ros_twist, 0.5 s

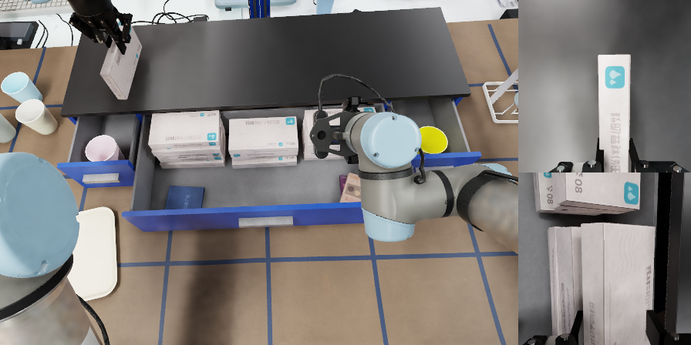R 584 -193 138, 57 0 -82, 82 0 57, 55. L 759 318 248, 0 0 -100, -9 -100 0, 19. Camera 177 -20 808, 41 4 -91, -2 -100 -5

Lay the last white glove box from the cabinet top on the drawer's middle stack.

right_twist: {linear: {x: -0.075, y: -0.029, z: 0.109}, angular: {x: 0.00, y: 0.00, z: 0.00}}
right_gripper: {position: 0.055}
left_twist: {linear: {x: -0.064, y: -0.103, z: 0.093}, angular: {x: -0.16, y: 0.01, z: 0.41}}
left_gripper: {position: 0.010}
